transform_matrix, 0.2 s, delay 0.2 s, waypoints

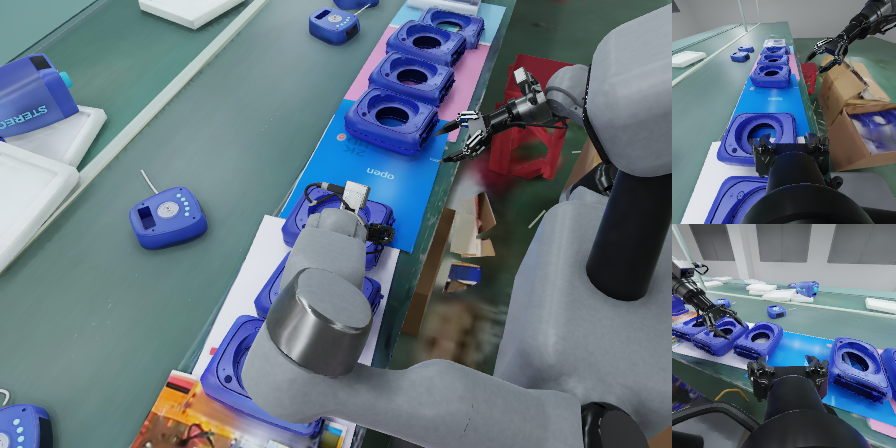R 302 -450 191, 78 30 -55, 36 -93 1, 88. L 386 -216 138, 1 -72 -69, -100 -2 0, 84. Camera 193 468 985, 23 -60 -77, -93 -37 0
right matrix: 0.512 0.364 0.778 0.302 0.213 -0.931 0.295 -0.450 0.832 0.015 -0.555 0.191; gripper: 0.088
left matrix: 0.011 -1.000 0.011 0.386 -0.692 -0.016 -0.722 -0.216 0.722 0.000 -0.692 0.138; gripper: 0.084

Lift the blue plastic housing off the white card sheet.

right matrix: 0.512 0.364 0.778 0.316 0.213 -0.931 0.295 -0.438 0.832 0.015 -0.555 0.190; gripper: 0.064
left matrix: 0.012 -1.000 0.011 0.386 -0.692 -0.016 -0.722 -0.227 0.722 0.001 -0.692 0.121
